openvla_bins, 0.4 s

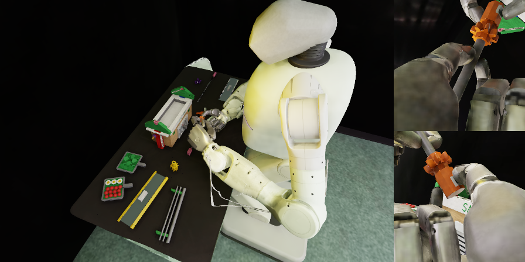R 23 -57 981, -61 -10 -79, 33 -94 -13, 25, tips -31 -80 198, -28 -110 198, -15 -76 100, 4 -80 92, 22 -87 79. L 21 -51 921, 12 -60 79, -96 -26 -5, 8, tips -29 95 189, -29 110 189, -12 79 98, 5 80 91, 24 86 80. Camera 863, 0 -65 -76

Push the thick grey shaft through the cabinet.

127 127 128 128 127 127 20 129 126 127 129 130 127 128 128 128 128 128 128 128 128 128 128 129 128 128 128 128 0 128 128 128 128 128 128 128 128 128 128 128 128 128 128 128
